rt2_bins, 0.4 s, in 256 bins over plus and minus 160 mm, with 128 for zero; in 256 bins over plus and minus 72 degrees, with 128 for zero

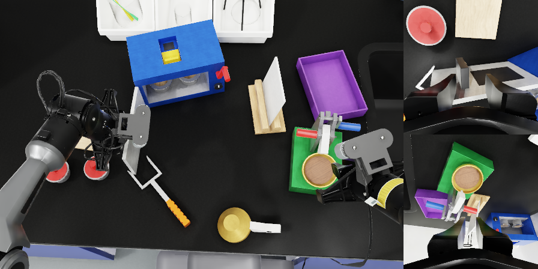R 232 -208 193, 58 22 -78, -36 93 0, 16. L 321 242 117, 26 -3 -96, 96 -5 27, 39. Camera 0 3 845, 41 7 -91, 5 -100 -5

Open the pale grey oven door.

0 128 128 128 128 128 128 207 141 100 129 105 149 164 136
